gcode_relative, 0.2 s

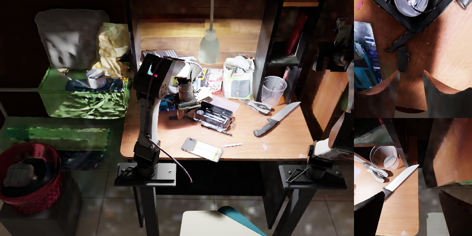R 274 -348 314, 84 3 -55, 1 -100 -3, 87. L 290 190 47, 9 -9 -99, -97 -25 -7, 37. Camera -697 184 1033, 70 1 -72, 2 -100 0

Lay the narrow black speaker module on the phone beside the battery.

T2 G91 G1 X3.5 Y3.1 Z-0.8 A0.2 B0.1 C-1.0 S37.4
